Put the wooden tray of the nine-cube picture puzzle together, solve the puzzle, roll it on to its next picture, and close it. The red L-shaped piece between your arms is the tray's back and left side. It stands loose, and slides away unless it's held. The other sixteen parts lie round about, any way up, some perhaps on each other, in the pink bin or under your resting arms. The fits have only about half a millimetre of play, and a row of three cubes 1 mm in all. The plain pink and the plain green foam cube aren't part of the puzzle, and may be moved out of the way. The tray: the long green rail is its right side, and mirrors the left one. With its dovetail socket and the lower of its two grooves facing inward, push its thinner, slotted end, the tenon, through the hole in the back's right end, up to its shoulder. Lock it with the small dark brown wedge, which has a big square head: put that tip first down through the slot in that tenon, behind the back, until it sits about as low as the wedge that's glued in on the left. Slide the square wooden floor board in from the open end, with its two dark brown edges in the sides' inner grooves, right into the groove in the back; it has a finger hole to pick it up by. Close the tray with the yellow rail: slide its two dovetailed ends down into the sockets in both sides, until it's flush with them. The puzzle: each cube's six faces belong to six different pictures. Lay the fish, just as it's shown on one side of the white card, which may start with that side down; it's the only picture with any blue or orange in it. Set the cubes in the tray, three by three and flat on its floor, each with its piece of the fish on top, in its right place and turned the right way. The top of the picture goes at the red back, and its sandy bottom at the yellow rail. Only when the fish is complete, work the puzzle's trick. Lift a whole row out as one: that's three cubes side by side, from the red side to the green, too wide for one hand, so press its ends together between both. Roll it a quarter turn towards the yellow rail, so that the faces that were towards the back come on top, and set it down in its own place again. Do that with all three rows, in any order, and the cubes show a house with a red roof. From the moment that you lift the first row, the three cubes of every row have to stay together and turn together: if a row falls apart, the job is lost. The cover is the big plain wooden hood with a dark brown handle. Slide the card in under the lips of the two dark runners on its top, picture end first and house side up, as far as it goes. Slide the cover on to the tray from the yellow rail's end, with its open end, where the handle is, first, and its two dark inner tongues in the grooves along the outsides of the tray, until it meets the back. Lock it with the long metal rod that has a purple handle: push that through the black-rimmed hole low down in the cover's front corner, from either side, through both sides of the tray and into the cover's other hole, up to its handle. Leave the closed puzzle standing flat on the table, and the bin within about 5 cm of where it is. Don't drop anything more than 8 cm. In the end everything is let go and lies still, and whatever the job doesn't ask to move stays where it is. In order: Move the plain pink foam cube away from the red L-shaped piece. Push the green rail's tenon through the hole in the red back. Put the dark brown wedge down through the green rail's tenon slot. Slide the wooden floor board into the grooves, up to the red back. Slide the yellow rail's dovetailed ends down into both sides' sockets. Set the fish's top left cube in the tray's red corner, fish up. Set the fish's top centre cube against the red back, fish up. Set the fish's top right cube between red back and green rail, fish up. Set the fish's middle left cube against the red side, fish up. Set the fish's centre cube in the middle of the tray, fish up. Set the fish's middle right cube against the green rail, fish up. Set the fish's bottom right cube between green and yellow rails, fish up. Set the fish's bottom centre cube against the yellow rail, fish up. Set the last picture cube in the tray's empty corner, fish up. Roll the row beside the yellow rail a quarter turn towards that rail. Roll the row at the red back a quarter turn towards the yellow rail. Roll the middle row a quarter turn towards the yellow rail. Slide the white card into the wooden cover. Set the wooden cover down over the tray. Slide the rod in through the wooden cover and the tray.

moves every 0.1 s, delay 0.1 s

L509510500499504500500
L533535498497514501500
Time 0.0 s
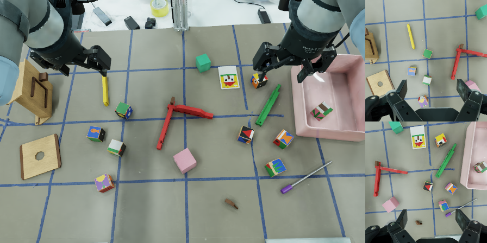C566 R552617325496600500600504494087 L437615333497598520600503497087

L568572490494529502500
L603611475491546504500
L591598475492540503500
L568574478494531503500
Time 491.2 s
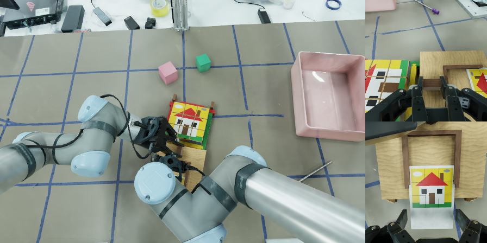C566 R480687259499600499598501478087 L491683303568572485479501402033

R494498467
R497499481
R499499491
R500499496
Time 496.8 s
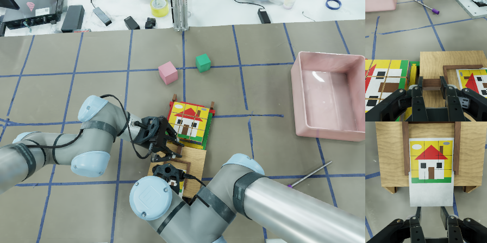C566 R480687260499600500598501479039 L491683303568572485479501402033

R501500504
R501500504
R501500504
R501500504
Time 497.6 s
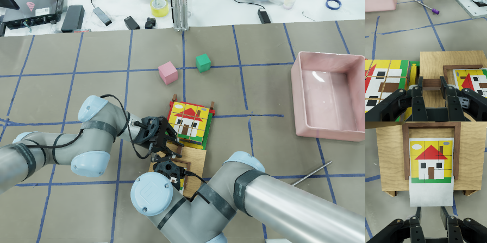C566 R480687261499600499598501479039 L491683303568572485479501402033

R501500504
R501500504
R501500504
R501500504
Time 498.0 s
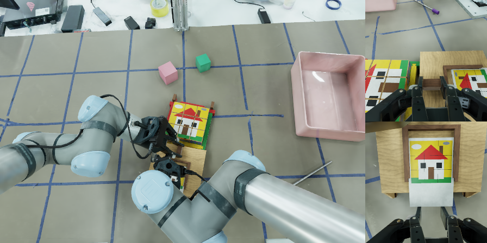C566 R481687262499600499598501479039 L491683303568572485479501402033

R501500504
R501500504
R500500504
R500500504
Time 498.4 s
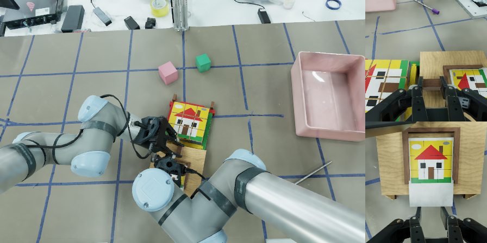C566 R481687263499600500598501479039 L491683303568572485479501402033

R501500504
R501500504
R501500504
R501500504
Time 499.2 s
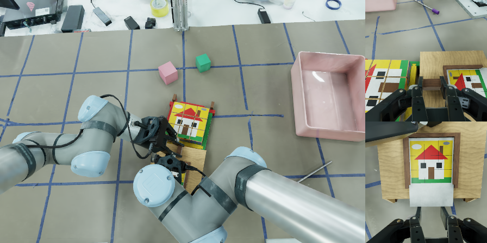C566 R481687265499600499598501479039 L491683303568572486479501402033

R501500504
R500500500
hold
R500500499
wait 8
R499491499
R499482498
R500466499
R500452501
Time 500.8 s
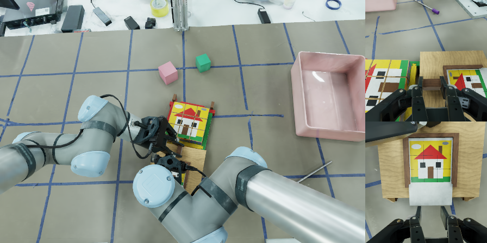C566 R481683264499600500598501479039 L491683303568572485479500402033

R502441508
R504434514
R507430524
R509428531
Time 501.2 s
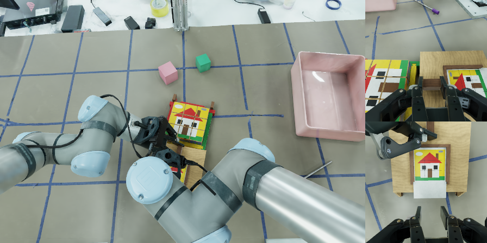C566 R482670266499600500598501479039 L491683303568572485479500402033

R511427537
R512427540
R512427541
R513427542
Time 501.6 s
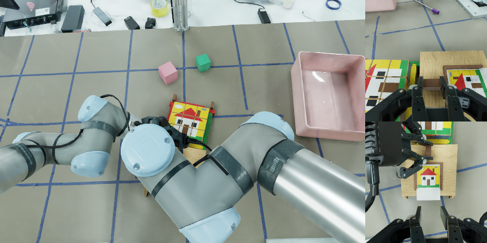C566 R484651277499600500598501479039 L491683303568572485479500402033

R510442532500500500460
R507457522500500500460
R504474512500500500460
R502485506
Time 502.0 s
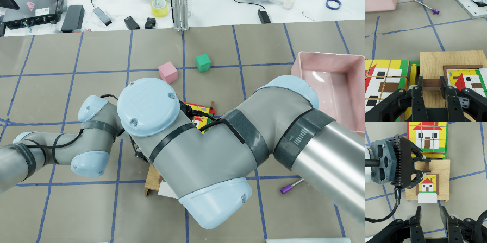C566 R486640282499600500598501479025 L491683303568572485479501402033

R501493503500500500474
R501496502500500500490
R500498502
hold
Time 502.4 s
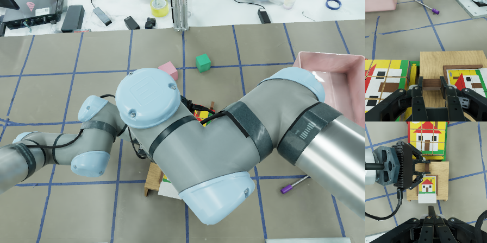C566 R486638283499600500598501479000 L491683303568572485479501402033

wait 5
R505502506499502500500
R517507522495505501500
R535513544491510502500
R556519567487516505500
R576523584484521508500
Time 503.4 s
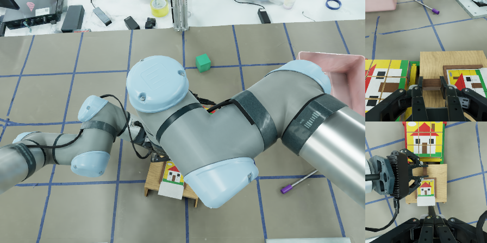C566 R492640290498600495596500474000 L491683303568572485479501402033

R591524592482524511500
R575519571486519509500
R578517566487519510500
R573514556489518510500
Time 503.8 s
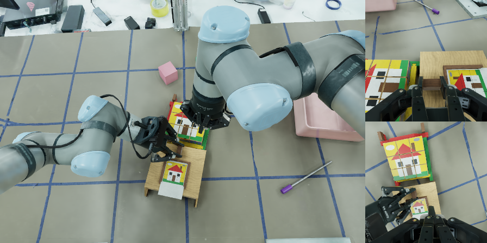C566 R513646312488598482589503455000 L491683303568572485479501402033

R562511545492515509500
R545508532494511507500
R528505519497507504500
R515503510498503502500
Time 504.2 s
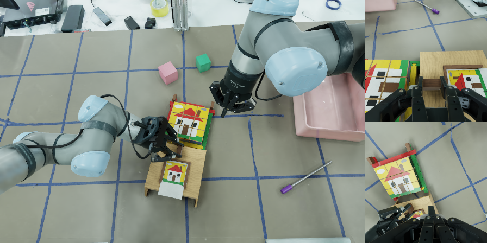C566 R525648320480596478584505446000 L491683303568572485479501402033

R507501504
R503500502
hold
hold
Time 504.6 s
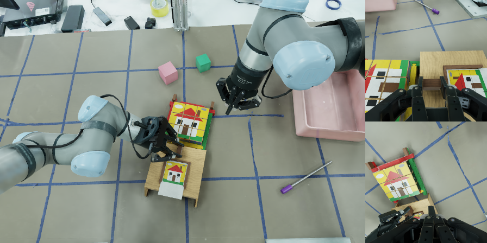C566 R527648321479595478584506445000 L491683303568572485479501402033

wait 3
R496504505500502501500
R488515521497506503500
R477532544494511506500
R466552567489516509500
R457573584486521511500
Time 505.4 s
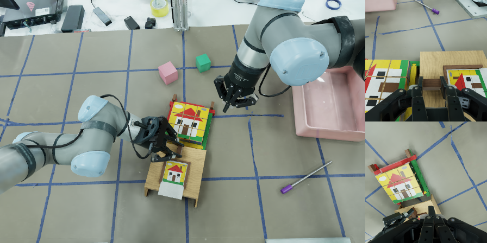C566 R523653328475594476580506441000 L491683303568572485479501402033

R464563569488517509500
R462575571486519509500
R463581567485519509500
R465583563485519508500
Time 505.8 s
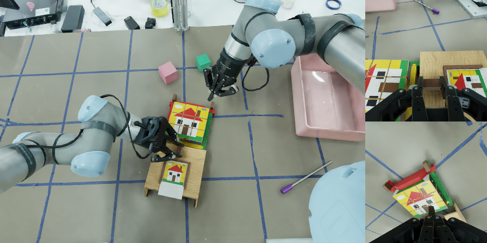C566 R513672348461587470568504426000 L491683303568572485479501402033

R471572551487516507500
R480552535491511505500
R488532520495507503500
R494518511497504502500
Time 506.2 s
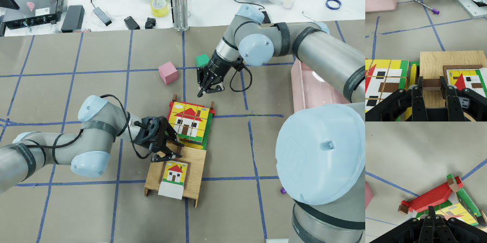C566 R508685357454583467560501420000 L491683303568572485479501402033

R497509505
R499504503
R499502501
hold
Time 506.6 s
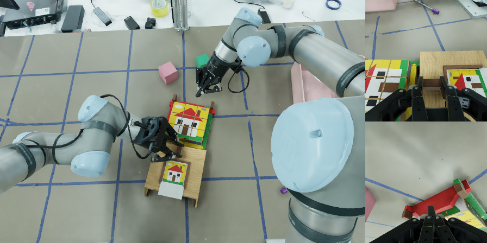C566 R507687359453582467558500419000 L491683303568572485479501402033

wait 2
R496508498
R489522493
R485529489
R486526490
R490518492
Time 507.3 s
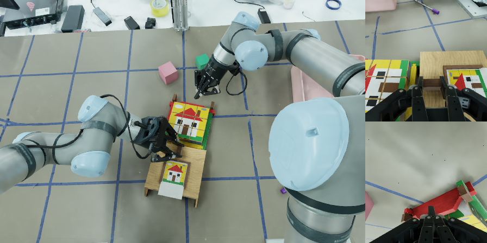C566 R505692357453582467558500418000 L491683303568572485479501402033

R494511495
R497505497
R498503498
R499502498
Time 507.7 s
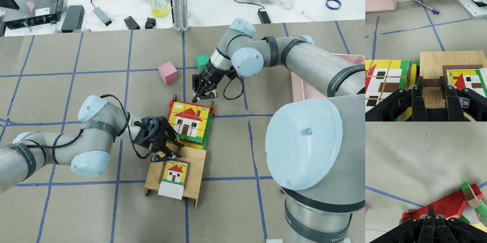C566 R503695357453582467558500418000 L491683303568572485479501402033

R499501499
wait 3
L500500501
L501499503
L501498505
L501498504
L501499503
L501499502
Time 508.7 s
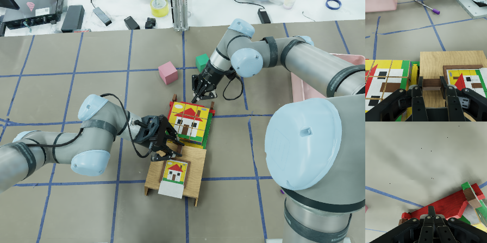C566 R503695356453582467558500419000 L491682303568572485479501402033

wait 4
L500500501
L501500502500501500490
L501501503
L501500504
L501500505
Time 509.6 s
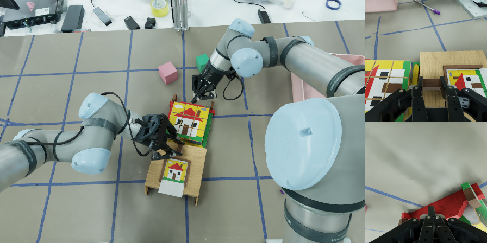C566 R503695356453582467558500419000 L492682304568572485478500402033

L500500504
L500500504
L499501503
L498501502
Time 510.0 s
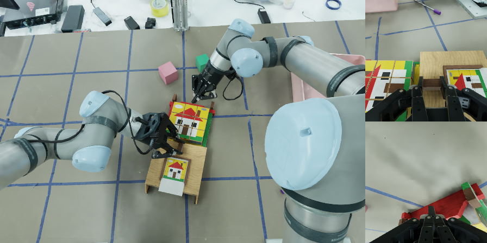C566 R503695356453582467558500419000 L492682305568572485478501402033

L498501501
L498500501500501500490
L498500502
L499500502500503500490
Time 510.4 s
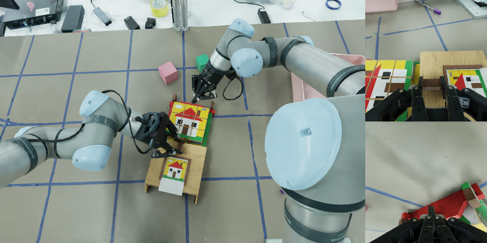C566 R503695356453582467558500419000 L492682305568571484477500403033

L499500503
L500501504
L500501505
L501500506
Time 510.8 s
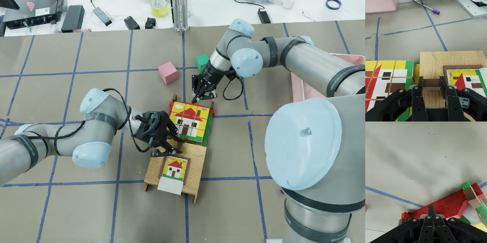C566 R503695356453582467558500419000 L491682306568571483476500403033

L501500506
L501500506
L501500506
L502500506
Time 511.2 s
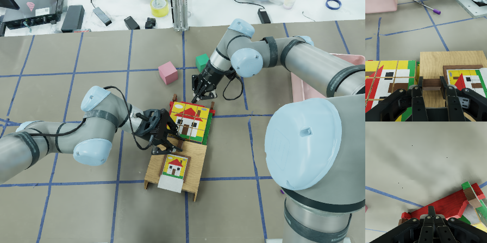C566 R503695356453582467558500419000 L492682308568571483475500403033

L502500507
L502501508
L503501510
L503500512
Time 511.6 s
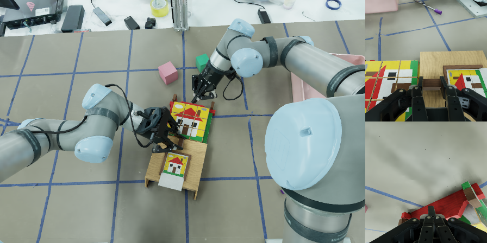C566 R503695356453582467558500419000 L492682309568571483475501403033

L503500514
L503500515
L504500515
L504500515
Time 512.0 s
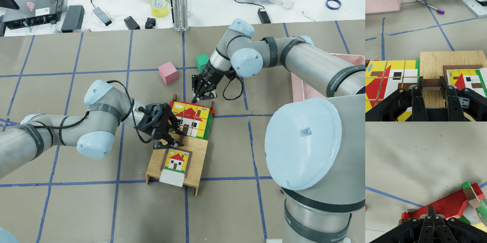C566 R503695356453582467558500419000 L493682313568572483475501403033

L504500515
L504500516
L504500516
L504500516
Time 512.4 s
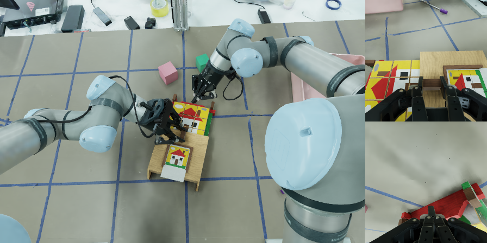C566 R503695356453582467558500419000 L494682317568572483475501403033

L504500516
L504500515
L504500515
L503500515
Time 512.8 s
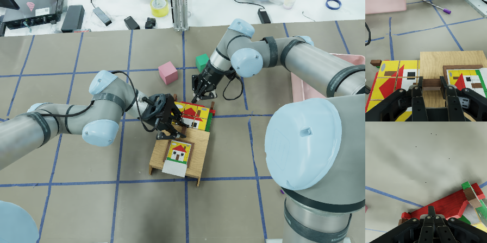C566 R503695356453582467558500419000 L495682320568572483475500403033

L503500515
L503500516
L504501516
L504501516
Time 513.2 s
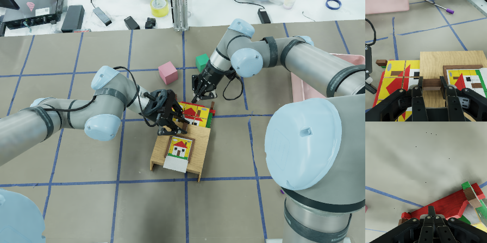C566 R503695356453582467558500419000 L496682324568572483475500403033

L504500516
L504500515
L504500515
L504500515
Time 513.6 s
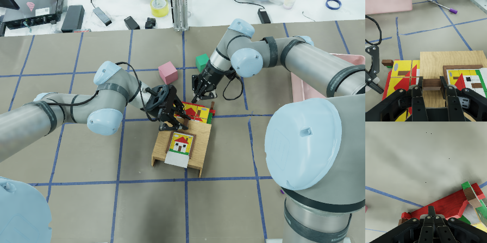C566 R503695356453582467558500419000 L497682328568572483475500403033

L504500516
L504500516
L504500516
L504500515
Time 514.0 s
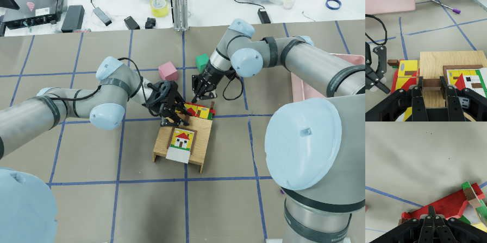C566 R503695356453582467558500419000 L498682332568572483475500403033

L504500515
L503500515
L503500516
L503501516
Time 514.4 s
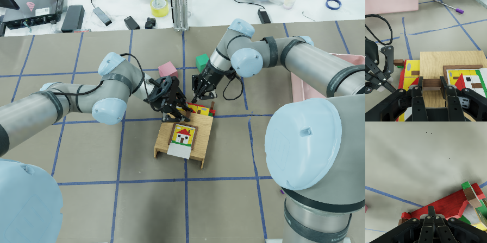C566 R503695356453582467558500419000 L499682335568572483475500403033

L504501516
L504501515
L503500512
L503500511
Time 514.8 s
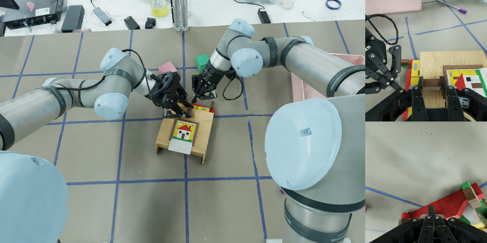C566 R503695356453582467558500419000 L500682339568571483475501403033

L502500511
L502500510
L502500510
L502500509
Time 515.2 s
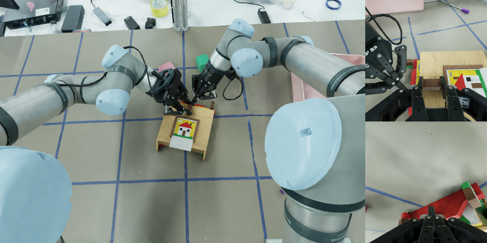C566 R503695356453582467558500419000 L500682341568571483475500403033

L502500509
L502501507
L502501507
L502501506
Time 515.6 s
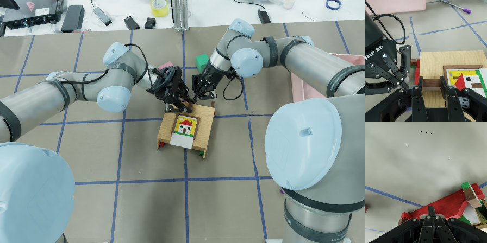C566 R503695356453582467558500419000 L501682343568572483475500403033

L501500506
L501500506
L501500505
L501500505
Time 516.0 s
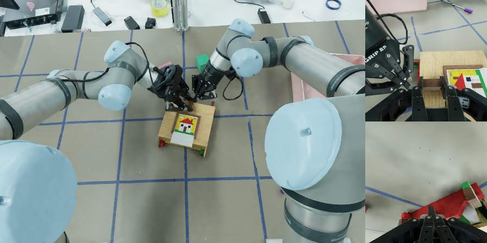C566 R503695356453582467558500419000 L501682345568571483475500403033

L501500504
L501500504
L501501504
L501501504
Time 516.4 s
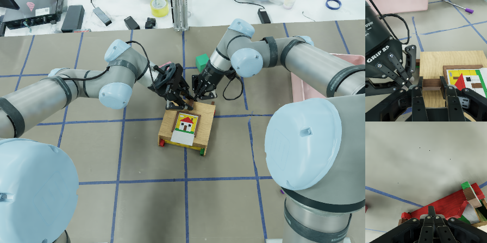C566 R503695356453582467558500419000 L502682346568572483475500403033

L501501503
L500500503
L500500504
L500500504
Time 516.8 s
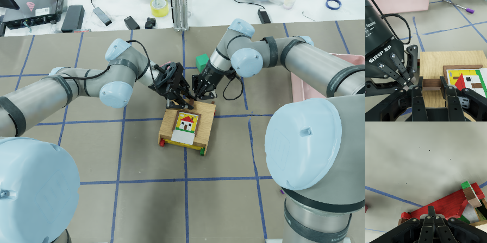C566 R503695356453582467558500419000 L502682347568571483475500403033

L500500504
L501500504
L501500504
L500500503
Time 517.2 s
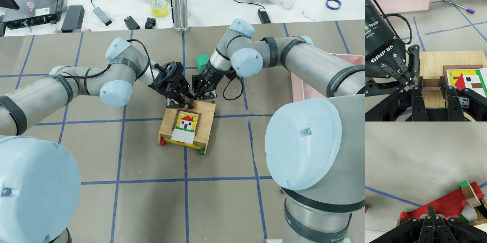C566 R503695356453582467558500419000 L502682347568571483475500403033

L500500503
L500500502
hold
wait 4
L499500502500500500514
